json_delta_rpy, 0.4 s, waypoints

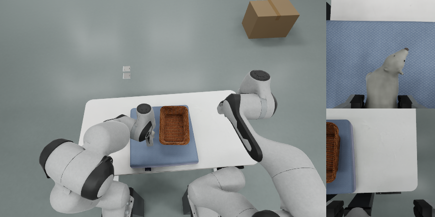R 310 -396 337, 0 0 -100, 0 -100 0, 77. L 340 47 105, -1 -1 -100, 100 6 -1, 38. Camera -126 -34 1127, 53 -1 -85, -5 -100 -2

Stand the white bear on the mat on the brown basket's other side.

{"right": {"position": {"x": 0.1, "y": -0.2, "z": 0.5}, "rotation": {"roll": 0.4, "pitch": -0.2, "yaw": 0.0}, "grip": 1.00}, "left": {"position": {"x": 1.3, "y": 3.2, "z": -47.3}, "rotation": {"roll": 0.4, "pitch": -0.5, "yaw": 2.3}, "grip": 0.43}}
